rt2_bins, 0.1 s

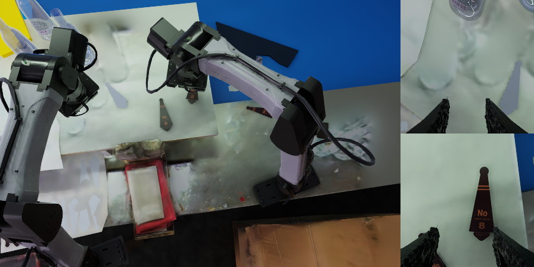R 361 -117 159, 22 -1 -98, -45 -89 -9, 55. L 391 166 199, 29 16 -94, 48 -88 0, 37. Camera 15 -11 851, 27 -12 -96, -35 -93 2

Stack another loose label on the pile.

0 128 128 128 128 128 128 103 128 128 127 128 128 128 153
